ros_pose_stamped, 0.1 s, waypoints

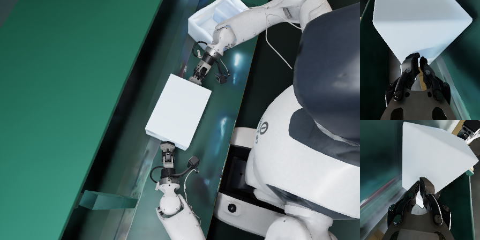R 370 -239 84, 28 86 -44, -33 51 79, 0. L 391 45 82, 35 -91 -22, -3 23 -97, 0. Camera 285 204 1091, 8 -26 -96, -95 -30 0
right_pose: {position: {x: 0.3696, y: -0.2391, z: 0.0840}, orientation: {x: -0.074, y: 0.844, z: 0.488, w: 0.208}}
right_gripper: {position: 0.0000}
left_pose: {position: {x: 0.3910, y: 0.0451, z: 0.0823}, orientation: {x: -0.121, y: 0.772, z: -0.610, w: 0.130}}
left_gripper: {position: 0.0000}

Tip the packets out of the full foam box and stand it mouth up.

right_pose: {position: {x: 0.3747, y: -0.2325, z: 0.0792}, orientation: {x: -0.042, y: 0.842, z: 0.507, w: 0.180}}
right_gripper: {position: 0.0009}
left_pose: {position: {x: 0.3957, y: 0.0345, z: 0.0809}, orientation: {x: -0.152, y: 0.760, z: -0.624, w: 0.095}}
